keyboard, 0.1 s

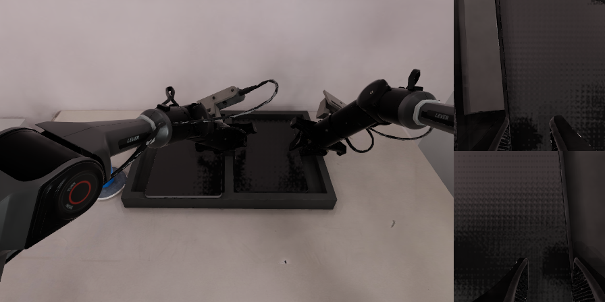R 174 475 490, -46 83 31, 85 51 -10, 29. L 29 475 505, 45 73 51, 87 -49 -7, 28. Camera 512, 0 70 71, 100 -1 0

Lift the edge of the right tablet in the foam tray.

R> d1 r4 w1 x1 L> a1 r4 w1
